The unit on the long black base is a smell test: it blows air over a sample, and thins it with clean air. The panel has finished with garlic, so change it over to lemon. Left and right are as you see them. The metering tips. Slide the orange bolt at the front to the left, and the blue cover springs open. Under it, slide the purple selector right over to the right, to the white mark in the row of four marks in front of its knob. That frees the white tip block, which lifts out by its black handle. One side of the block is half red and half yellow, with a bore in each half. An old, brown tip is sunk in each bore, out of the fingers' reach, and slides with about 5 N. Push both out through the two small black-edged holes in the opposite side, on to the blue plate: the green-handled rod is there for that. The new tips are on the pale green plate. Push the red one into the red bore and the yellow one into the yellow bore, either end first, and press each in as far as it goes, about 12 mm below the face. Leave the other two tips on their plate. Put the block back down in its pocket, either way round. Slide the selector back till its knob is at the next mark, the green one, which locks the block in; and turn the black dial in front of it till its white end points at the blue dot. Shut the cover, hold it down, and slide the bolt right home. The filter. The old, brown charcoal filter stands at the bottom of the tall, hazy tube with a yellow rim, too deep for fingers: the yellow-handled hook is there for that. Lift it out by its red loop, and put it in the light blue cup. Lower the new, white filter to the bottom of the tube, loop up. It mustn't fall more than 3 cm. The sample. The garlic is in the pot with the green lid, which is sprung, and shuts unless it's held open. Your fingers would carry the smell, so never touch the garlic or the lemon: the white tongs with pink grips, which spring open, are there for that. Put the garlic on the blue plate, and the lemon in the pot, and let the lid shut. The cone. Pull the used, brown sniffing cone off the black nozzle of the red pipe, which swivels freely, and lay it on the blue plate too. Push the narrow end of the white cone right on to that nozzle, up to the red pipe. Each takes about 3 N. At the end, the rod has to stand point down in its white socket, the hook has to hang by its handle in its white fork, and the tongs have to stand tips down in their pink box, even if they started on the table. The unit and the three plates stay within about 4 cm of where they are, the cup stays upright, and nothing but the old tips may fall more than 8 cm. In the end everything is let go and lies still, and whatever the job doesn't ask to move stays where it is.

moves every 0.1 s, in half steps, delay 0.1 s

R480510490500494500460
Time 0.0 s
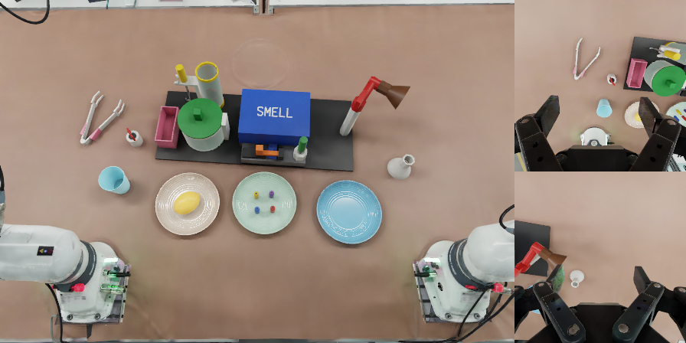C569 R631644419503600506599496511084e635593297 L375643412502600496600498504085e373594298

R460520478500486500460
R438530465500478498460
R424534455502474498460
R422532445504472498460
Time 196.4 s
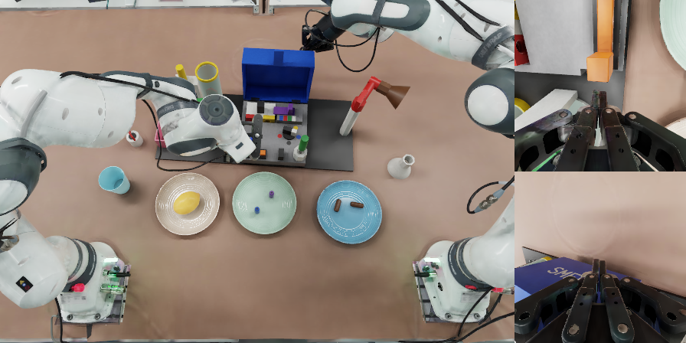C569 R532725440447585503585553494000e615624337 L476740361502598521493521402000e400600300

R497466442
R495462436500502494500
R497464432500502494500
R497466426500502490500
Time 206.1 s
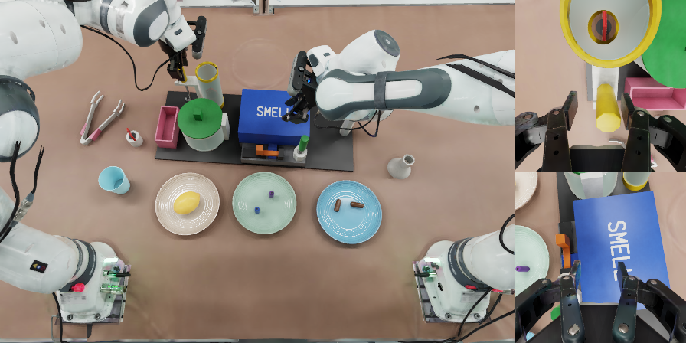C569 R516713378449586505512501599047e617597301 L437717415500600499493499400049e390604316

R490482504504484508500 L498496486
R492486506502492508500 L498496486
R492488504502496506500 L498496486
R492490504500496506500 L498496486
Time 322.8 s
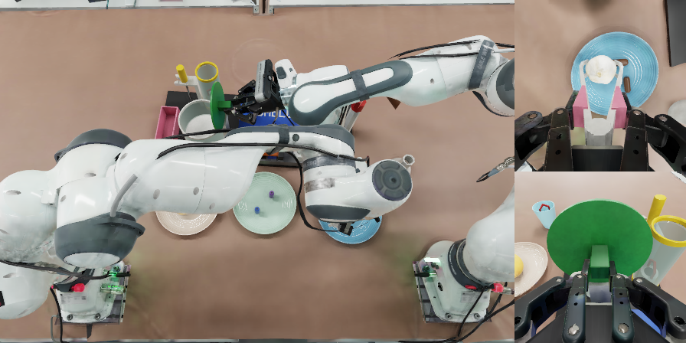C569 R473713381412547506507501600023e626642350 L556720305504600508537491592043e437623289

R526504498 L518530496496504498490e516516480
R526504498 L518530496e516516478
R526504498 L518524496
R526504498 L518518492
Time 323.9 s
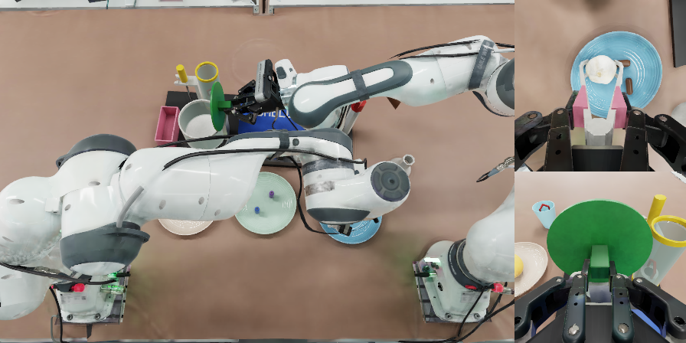C569 R473713381412547506507501600023e626642350 L556722305504600507537492592043e438624286

R526504498 L514514494
R526504498 L512514494
R526504498 L508514496
R526504498 L504514498
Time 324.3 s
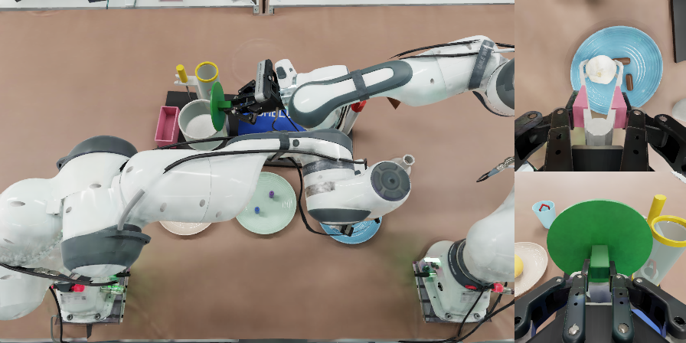C569 R473713381412547506507501600023e626642350 L558722304505600507538492592043e438624286

R526504498 L502514500
R526504498 L500514500
R526504498 L500514500
R526504498 L500514500
R526504498 L500514500
R526504498 L500508500500500502514
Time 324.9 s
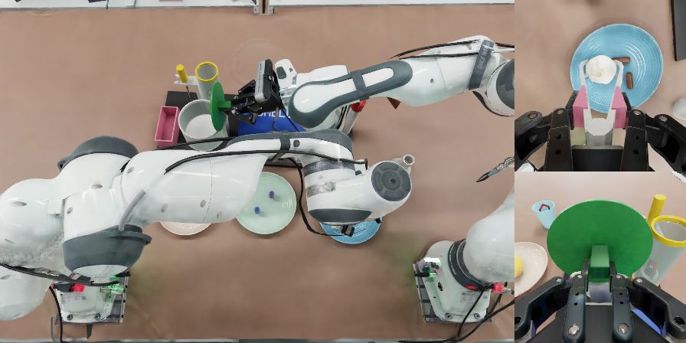C569 R473713381412547506507501600023e626642350 L558722304506600507538492592043e438625286

R526504498 L498502500500500502505
R526504498 L498502500500500502505
R526504498
R526504498 L498460500
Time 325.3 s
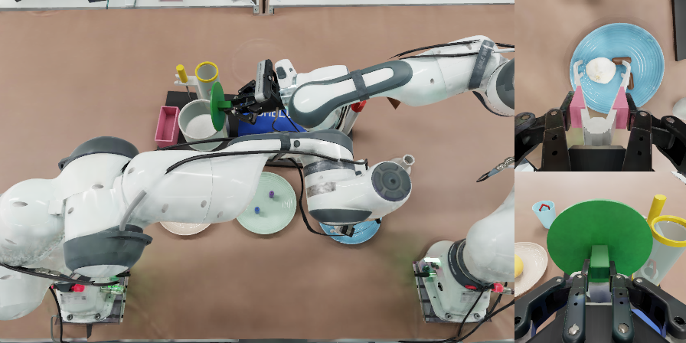C569 R473713381412547506507501600023e626642350 L558722304506600506538492592049e438625286

R526504498 L498420502
R526504498 L476394504500510502500
R526504498 L452378506500520502500e446430486
R526504498 L418406507500534504500e424412487
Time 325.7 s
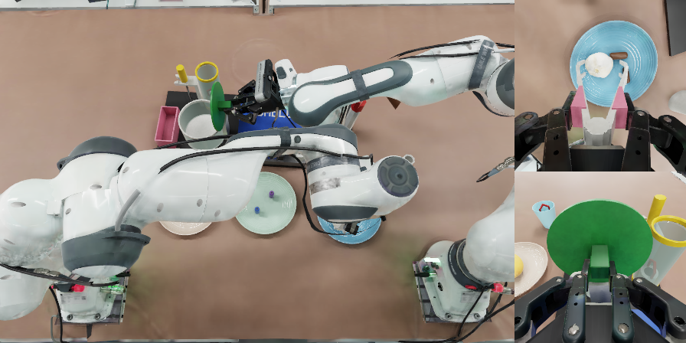C569 R473713381412547506507501600023e626642350 L559713304507600506542492590049e436622286

R526504498 L392438513502540506500
R526504498 L370470511502544506500
R526504498 L360490509502546506500
R526504498 L358494509500548504500
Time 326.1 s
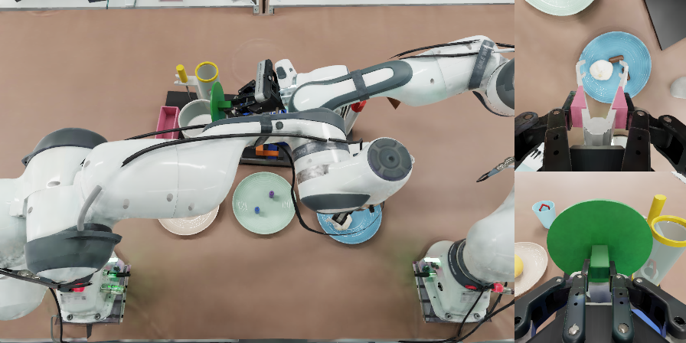C569 R473713381412547506507501600023e626642350 L547705307506600505564492577049e427612285

R526504498 L356494507500548504500
R526504498 L358490503500550504500
R526504498 L360488501500550502500
R526504498 L362488499500550502500
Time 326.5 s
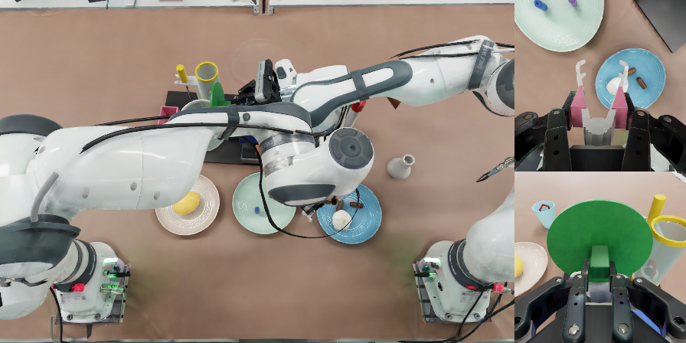C569 R473713381412547506507501600023e626642350 L532705310505600503581494558049e415603285

R526504498 L362490501500550500500
R526504498 L362490501502550500500
R526504498 L364490501502548500500
R526504498 L364490499502548500500
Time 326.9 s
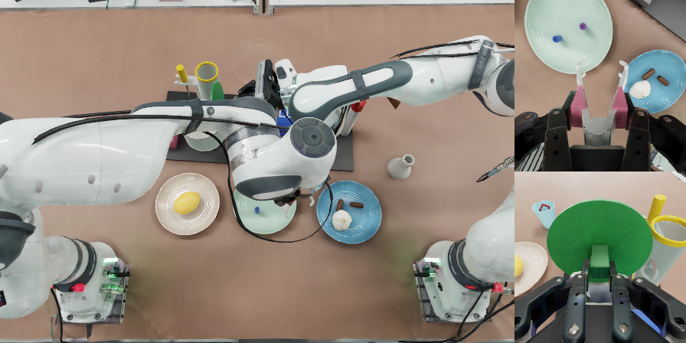C569 R473713381412547506507501600023e626642350 L519705312505600501592495538049e406598283

R526504498 L364490499502550500500
R526504498 L366492501502550500500
R526504498 L366492503502550500500
R526504498 L366494503504548500500
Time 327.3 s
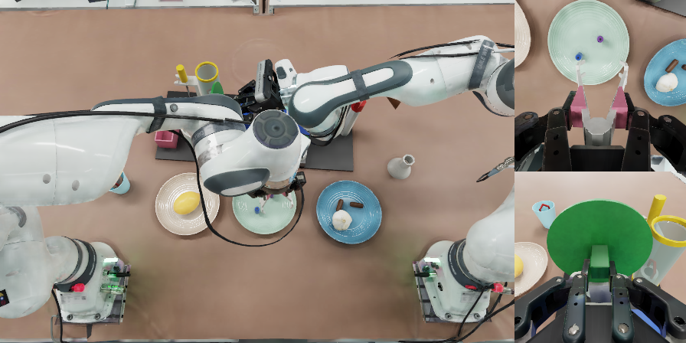C569 R473713381412547506507501600023e626642350 L502704313503600499600497509049e393593280

R526504498 L366494505504548500500
R526504498 L366494503504548500500
R526504498 L368494503502550500500
R526504498 L368494503502550500500
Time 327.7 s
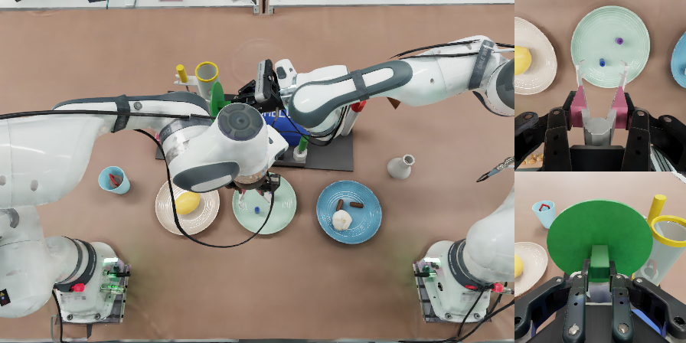C569 R473713381412547506507501600023e626642350 L488704315502600499599497484049e382591277

R526504498 L368494503502548500500
R526504498 L366494501502548500500
R526504498 L364494499502548502500
R526504498 L364494497502550502500e386508443
